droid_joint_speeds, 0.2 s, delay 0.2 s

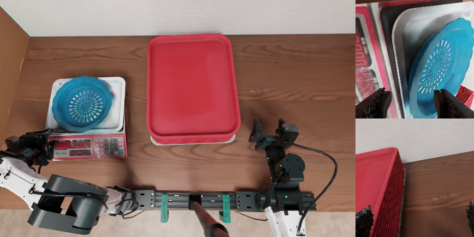R joints 2 15 5 1 -1 10, 256 -242 191, 99 3 -16, 1 -99 -16, 81. L joints 69 87 65 -54 42 -21, 205 500 180, 69 -5 -72, 72 -5 69, 38. Camera 32 45 916, 31 2 -95, 1 -100 -2

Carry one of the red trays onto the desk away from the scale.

[0.14, 0.83, 0.40, 0.15, 0.13, -0.07, 0.20, -0.51, -0.66, -0.49, 0.41, -0.26, -0.04, 0.52]
